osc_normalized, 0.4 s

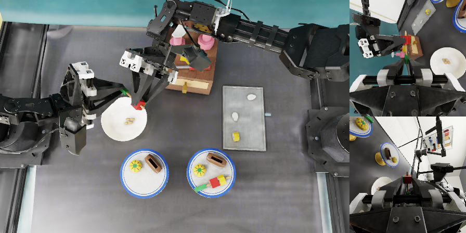R 35 90 222, -85 34 -41, -21 50 84, 22. L 64 139 210, 41 -80 -44, -51 20 -84, 10. Camera -173 1 787, 29 1 -96, 3 -100 -1

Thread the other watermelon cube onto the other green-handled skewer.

[0.039, 0.039, -0.014, 0.000, 0.000, 0.000, 0.34, 0.000, 0.000, 0.000, 0.000, 0.000, 0.000, 1.00]
